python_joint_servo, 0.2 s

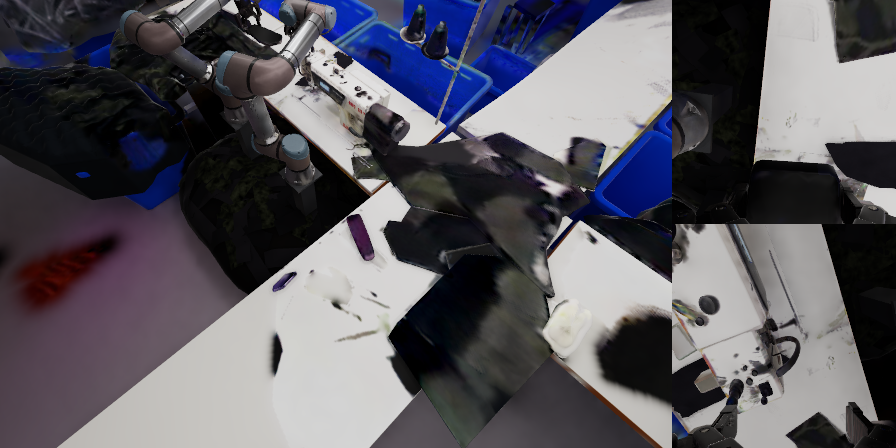R joints 115 -97 96 -102 -76 -41, 366 117 379, 10 32 -94, -93 37 3, 87. L joints 98 -120 113 -83 -107 91, 264 365 343, 4 -31 -95, 99 13 0, 73. Camera -502 -1123 1360, 30 34 -89, 74 -67 -1
right.servo_j([2.012, -1.689, 1.677, -1.786, -1.320, -0.710])
right.gripper.move(0.087)
left.servo_j([1.712, -2.102, 1.975, -1.446, -1.875, 1.585])
left.gripper.move(0.073)

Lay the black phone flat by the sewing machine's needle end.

right.servo_j([1.767, -1.873, 1.851, -1.743, -1.372, -0.626])
right.gripper.move(0.088)
left.gripper.move(0.033)
